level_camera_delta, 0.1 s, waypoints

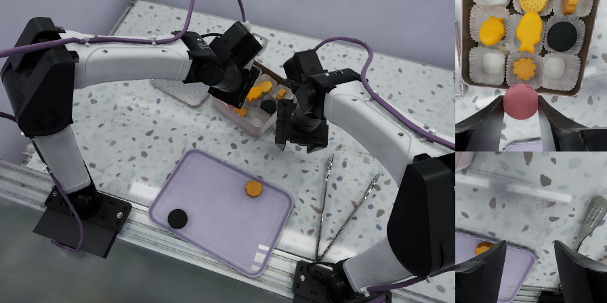R 159 622 328, 4 96 27, 99 -1 -12, 56. L 18 612 458, 32 81 48, 83 0 -55, 39. Camera 718, 0 89 45, 100 0 0

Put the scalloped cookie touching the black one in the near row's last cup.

R452514449507509500502 L516497590502466501461
